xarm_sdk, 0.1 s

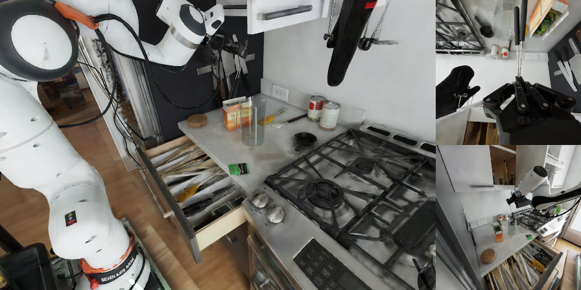R 690 143 387, 80 -17 -57, 18 98 -5, 6. Camera 48 -473 588, 50 65 -57, 75 -65 -10
arm.set_servo_cartesian([690.0, 142.8, 387.4, -174.9, 54.8, 173.9])
arm.set_gripper_position(54)

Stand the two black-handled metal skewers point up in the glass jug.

arm.set_servo_cartesian([710.7, 123.0, 387.2, -177.8, 56.5, 169.5])
arm.set_gripper_position(0)
